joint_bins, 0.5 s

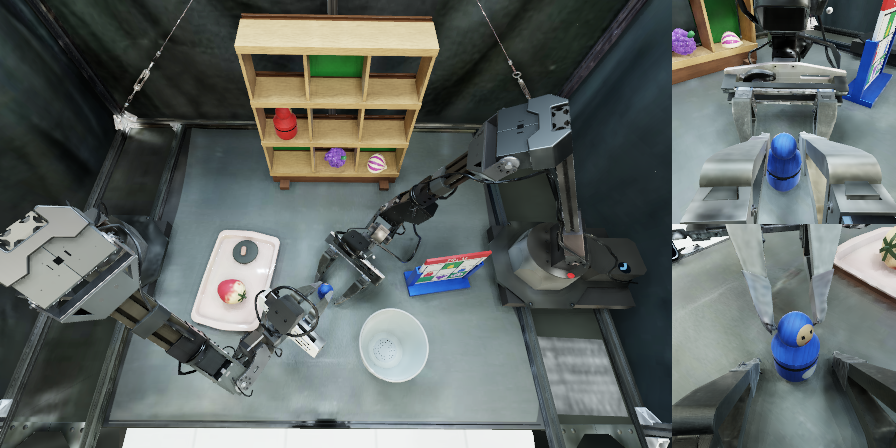R joints -14 35 31 -73 -59 25, -62 1 12, -68 62 -38, 68 74 -1, 55. L joints -37 38 18 -95 -77 35, -74 10 58, 72 -64 -25, -67 -75 0, 21. Camera -259 -7 723, 46 -1 -89, 1 -100 2

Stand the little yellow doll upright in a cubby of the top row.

128 129 128 128 127 127 0 128 128 128 128 128 129 0
